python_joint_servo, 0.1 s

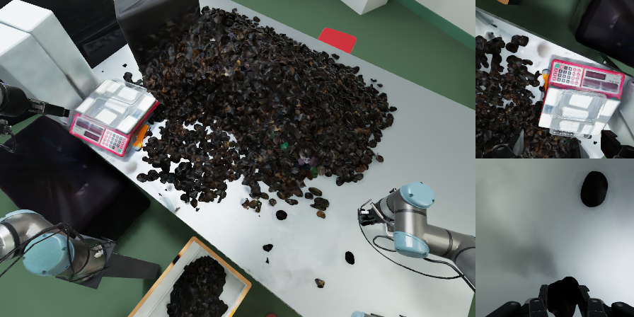R joints 87 -91 135 -134 -90 -7, 381 -445 64, 0 0 -100, -7 100 0, 38. L joints 73 -126 112 -103 -83 -15, 373 617 428, 46 -1 -89, 0 100 -1, 88. Camera 58 -15 1018, 44 10 -89, 23 -97 0
right.servo_j([1.512, -1.585, 2.358, -2.342, -1.575, -0.125])
right.gripper.move(0.038)
left.servo_j([1.278, -2.202, 1.954, -1.793, -1.444, -0.260])
left.gripper.move(0.088)

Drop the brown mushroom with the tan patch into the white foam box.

right.servo_j([1.514, -1.588, 2.354, -2.338, -1.575, -0.123])
right.gripper.move(0.037)
